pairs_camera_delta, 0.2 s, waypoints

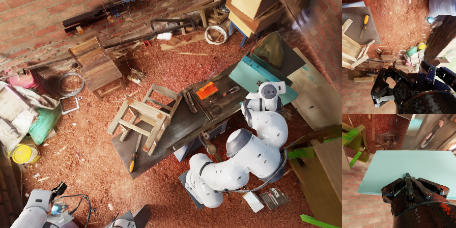R 596 -166 1224, 39 -18 90, -75 -63 20, 0. L -538 341 890, -26 -11 96, -84 51 -17, 88. Camera 1389, 0 -30 -95

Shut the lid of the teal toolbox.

R: position x=+34 y=-36 z=+19 rotation rx=+0.9 ry=+0.3 rz=-0.2 grip=+1
